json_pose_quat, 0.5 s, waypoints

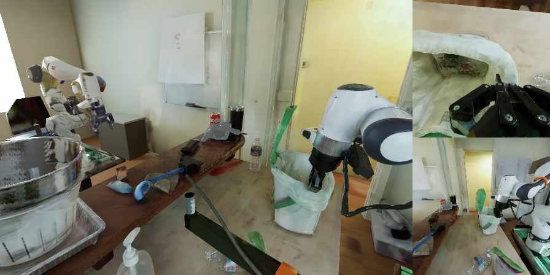R 372 -50 191, 16 -9 -98, -20 97 -12, 5. Camera 259 590 580, 61 -72 -34, -76 -65 0
{"arm": {"position": [0.372, -0.050, 0.191], "rotation": [0.078, -0.107, 0.990, -0.052], "gripper": 0.005}}

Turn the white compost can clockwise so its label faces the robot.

{"arm": {"position": [0.377, -0.048, 0.193], "rotation": [0.076, -0.111, 0.990, -0.051], "gripper": 0.001}}
